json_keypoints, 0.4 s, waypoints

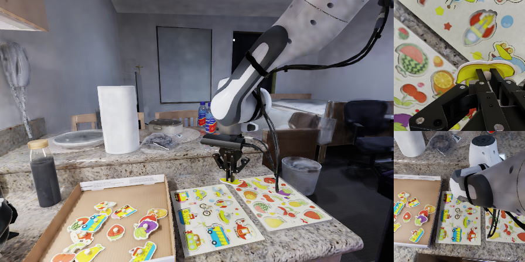R 517 36 81, -1 -3 -100, 86 51 -2, 12. Camera 10 421 413, 87 -43 -25, -44 -90 0
{"arm": {"points": [518.1, 38.8, 201.4, 503.7, 27.5, 81.7, 531.3, 43.9, 81.2]}}

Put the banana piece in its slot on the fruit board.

{"arm": {"points": [518.3, -89.8, 185.1, 512.2, -93.8, 64.9, 532.1, -92.8, 65.5]}}
